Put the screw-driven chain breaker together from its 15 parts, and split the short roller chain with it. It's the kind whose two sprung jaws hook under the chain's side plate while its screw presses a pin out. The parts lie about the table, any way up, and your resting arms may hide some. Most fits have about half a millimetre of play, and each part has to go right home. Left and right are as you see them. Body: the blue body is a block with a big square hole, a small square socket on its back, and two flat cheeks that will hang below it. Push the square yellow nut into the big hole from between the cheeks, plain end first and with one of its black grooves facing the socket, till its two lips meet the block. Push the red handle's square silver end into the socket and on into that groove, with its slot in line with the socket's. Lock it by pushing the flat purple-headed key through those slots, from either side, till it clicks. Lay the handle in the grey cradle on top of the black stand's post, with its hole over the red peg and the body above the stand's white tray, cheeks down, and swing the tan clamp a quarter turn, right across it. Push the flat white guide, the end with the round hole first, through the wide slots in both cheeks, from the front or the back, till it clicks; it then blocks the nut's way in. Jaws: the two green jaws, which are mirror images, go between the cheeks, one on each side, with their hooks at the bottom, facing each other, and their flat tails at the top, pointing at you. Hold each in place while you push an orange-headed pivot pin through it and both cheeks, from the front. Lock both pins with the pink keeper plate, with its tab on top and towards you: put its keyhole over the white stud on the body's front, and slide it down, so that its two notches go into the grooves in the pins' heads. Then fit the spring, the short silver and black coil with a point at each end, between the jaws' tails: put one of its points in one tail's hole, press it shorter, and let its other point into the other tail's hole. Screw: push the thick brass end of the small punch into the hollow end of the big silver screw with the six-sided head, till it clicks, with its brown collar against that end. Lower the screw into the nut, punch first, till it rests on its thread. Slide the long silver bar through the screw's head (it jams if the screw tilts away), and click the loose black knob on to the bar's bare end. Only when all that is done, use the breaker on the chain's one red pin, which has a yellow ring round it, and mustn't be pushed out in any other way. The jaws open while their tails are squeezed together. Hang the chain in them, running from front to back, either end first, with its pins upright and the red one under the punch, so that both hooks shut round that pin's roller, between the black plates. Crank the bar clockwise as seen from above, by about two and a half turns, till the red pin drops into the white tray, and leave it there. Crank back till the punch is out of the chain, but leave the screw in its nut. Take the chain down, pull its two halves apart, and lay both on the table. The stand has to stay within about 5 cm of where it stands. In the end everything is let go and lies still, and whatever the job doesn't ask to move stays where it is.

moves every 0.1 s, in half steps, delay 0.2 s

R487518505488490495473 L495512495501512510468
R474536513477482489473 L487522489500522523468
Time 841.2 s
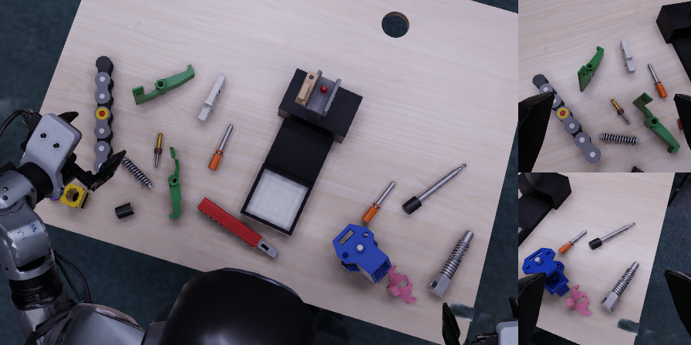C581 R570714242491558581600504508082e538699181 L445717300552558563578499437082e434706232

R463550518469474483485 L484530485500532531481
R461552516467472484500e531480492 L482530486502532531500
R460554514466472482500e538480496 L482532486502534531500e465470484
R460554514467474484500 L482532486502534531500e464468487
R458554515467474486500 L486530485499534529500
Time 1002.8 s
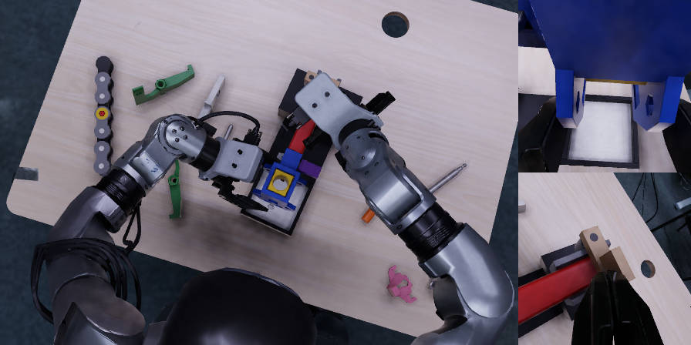C581 R523714314479566572574463556000e556674245 L505738281578550463460495408056e443700261

R501496504 L510484506506502492500
R500498502 L510484506504502493500
R502498501 L510484506504502493500
R503496503 L510484506504502493500
R501496504 L511482503506502492500
R502498501 L511482503506502492500
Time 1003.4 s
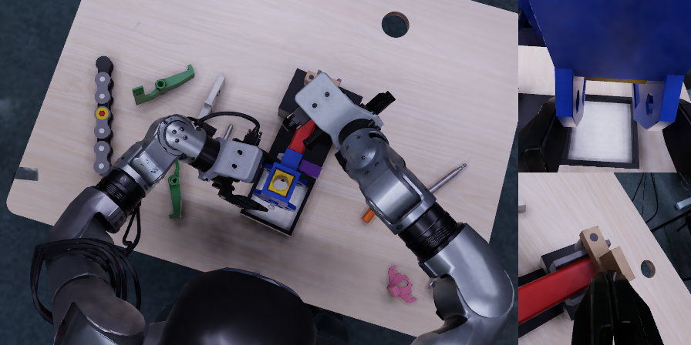C581 R523714314479567572574463556000e556674245 L505738281578550464460495408056e443700261

R502498501 L511482503506504492500
R500498502 L512482505506502492500
R503498503 L510482506506502492500
R505488486 L510482506506502492500
R507480471 L508480506504502493500
R508466450500500506500 L504480509504502493500
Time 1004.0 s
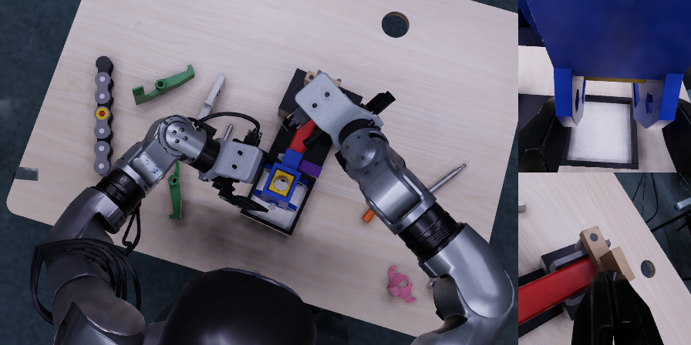C581 R524714314479566572574463556000e557673244 L505738281578550463460495408056e443700261

R498462436497494513500 L504478509504502493500
R484474436499486527500 L504478509506502492500
R472486445501482537500 L504478509506502492500
R466492457507480544500 L504476509506504492500
R468494463509480545500 L504476507504504493500
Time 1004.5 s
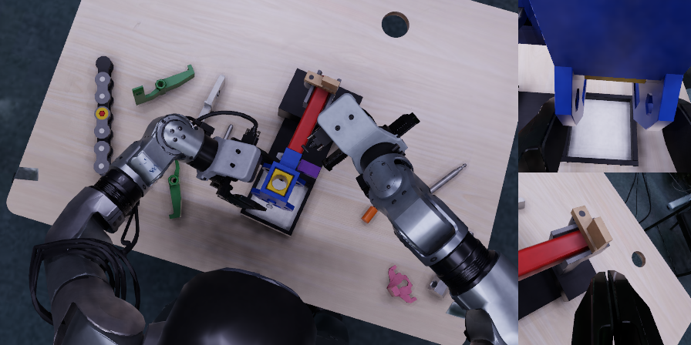C581 R529707305477563574577464554000e564671236 L504737281578550464461495408056e442700261

R471498466511480543500 L504476507504502493500
R475496467511482543500 L504478509506502492500
R477502467510482541500 L504478509506502492500
R481506468510484541500e496540453 L504478507506502490500
R483512467510484539500e491544457 L502478510504502491500
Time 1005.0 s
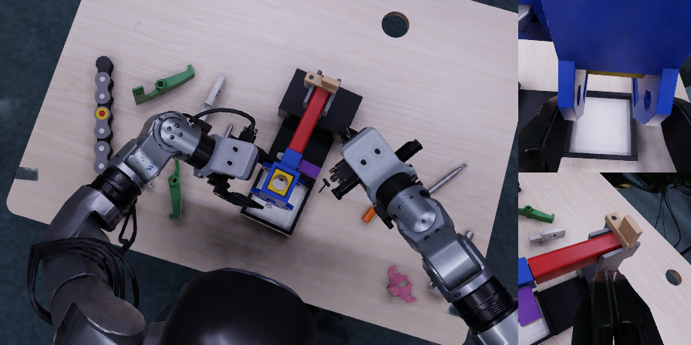C581 R527709298454548574579484560000e568676224 L503737282578551463460495408056e442699261

R487518464509486537500 L502478508504502493500
R488530460509488529500 L502478508504502493500
R488546452505490521500 L502478508506502492500
R488550453501492512500 L502478510506502492500
R487552458498494509500 L502478508504502493500e494488510
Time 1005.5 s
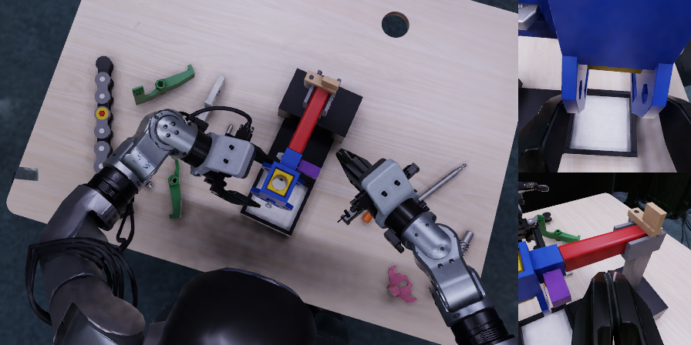C581 R526714291440530574577497564000e567684215 L502736283578550463460495408056e441699261

R486534470498494507500 L504478507504502493500
R486520479497496505500 L505480505504504493500
R486508485495496505500 L508480506506504490500
R486506485496496507500 L506478507506504490500
R486506485494496508500 L504478507506502492500
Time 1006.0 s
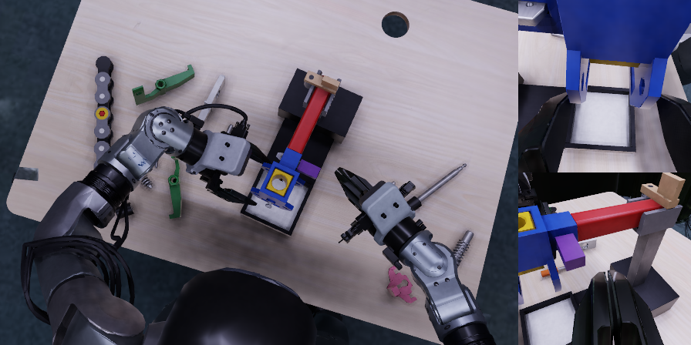C581 R526721287438528574576496565000e565688211 L501735283578551464461495408056e440697262

R484506485494496508500 L504476507506502492500
R486506485494496508500 L502478510506502492500
R486506485495494505500 L502478510504502493500
R484506485496494507500 L502478510504502493500
R486506485496496507500 L502478510504502493500
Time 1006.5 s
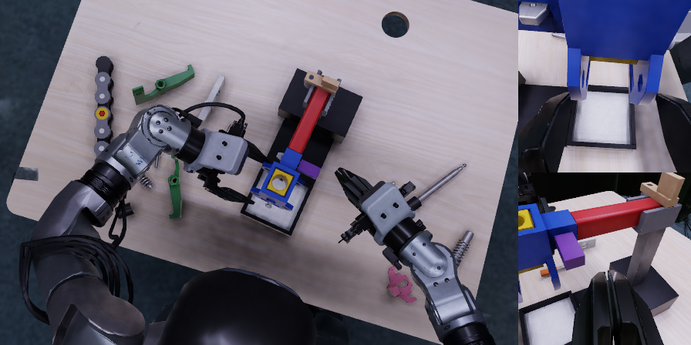C581 R526721287439528574576496565000e565688211 L500734284578551463460495408056e439697262

R486506487496496507500 L502478510504502493500
R486506485496496507500 L501478510506502492500
R486506485493496506500 L499478511506502492500
R486506485493496506500 L499476511506502492500e492484510
R486506485493496506500 L489470515504500493500e486480510
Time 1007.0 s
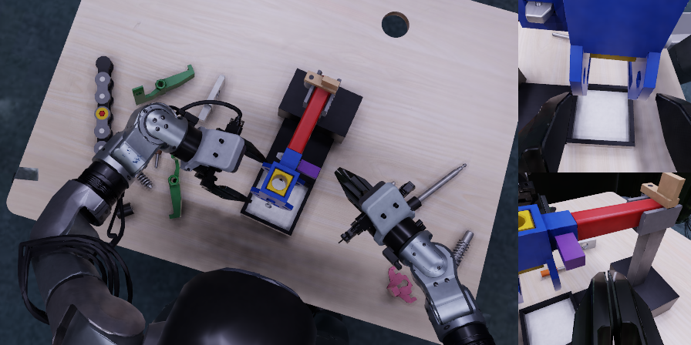C581 R526721287438527574576496565000e565688211 L499734284578550463460495408056e439696263

R484504485496496507500 L479466522505500495500
R486504485496496507500 L482476527503486497500
R486504485496496507500 L483490537503472503500
R484504485496496507500 L489500540502462508470
R486506485496496507500 L494504541502460508470
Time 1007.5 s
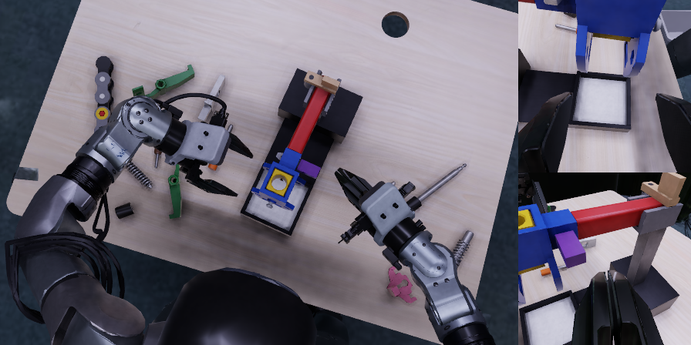C581 R526721287438528574576496565000e565688211 L493733287578552466465493407056e436693263

R486506485496496507500 L496506540502458508483
R486506485494496508500 L496506540501458510500
R486506485494496508500 L494506541501458510500
R486506485494496508500 L494506541501460510500
R486506485494496508500 L494508541501460510500
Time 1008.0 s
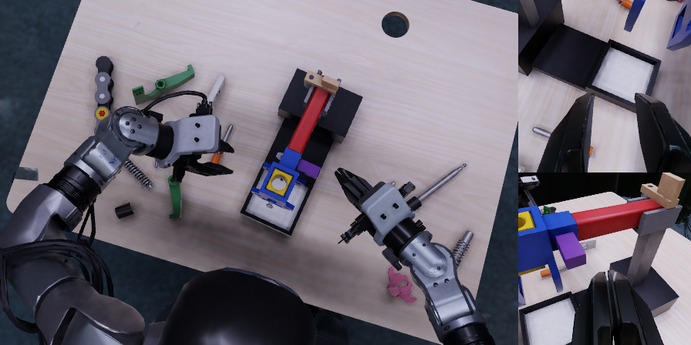C581 R526721287438528574576496565000e565688211 L489738293578562489496487401027e431692260

R486506485494496508500 L492508543503460512500
R486506485493496506500 L492508541501458512500
R486506485493496506500 L494508541501458510500
R484506485496496507500 L496508540501458510500
R484504487496496507500 L494510541501458510500
